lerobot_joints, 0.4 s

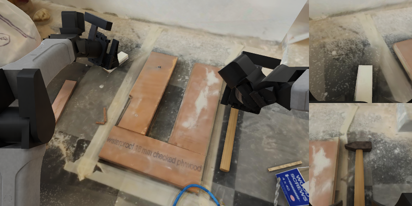R joints 42 131 103 -38 38 54, 429 -106 40, 65 -24 -72, -35 -94 0, 55. L joints -1 147 124 -21 27 22, 627 311 29, 62 -47 -63, -58 -81 3, 64. Camera 71 154 585, 55 -1 -83, -1 -100 0
{"right_j1.pos": 41.6, "right_j2.pos": 130.8, "right_j3.pos": 102.8, "right_j4.pos": -38.1, "right_j5.pos": 37.6, "right_j6.pos": 53.8, "right_grip.pos": 74, "left_j1.pos": -1.1, "left_j2.pos": 147.4, "left_j3.pos": 123.9, "left_j4.pos": -21.1, "left_j5.pos": 27.1, "left_j6.pos": 22.1, "left_grip.pos": 87}

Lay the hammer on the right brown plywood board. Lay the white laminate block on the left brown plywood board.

{"right_j1.pos": 41.1, "right_j2.pos": 132.2, "right_j3.pos": 101.3, "right_j4.pos": -35.9, "right_j5.pos": 37.3, "right_j6.pos": 53.1, "right_grip.pos": 74, "left_j1.pos": -2.3, "left_j2.pos": 149.8, "left_j3.pos": 126.1, "left_j4.pos": -18.9, "left_j5.pos": 25.8, "left_j6.pos": 20.8, "left_grip.pos": 87}
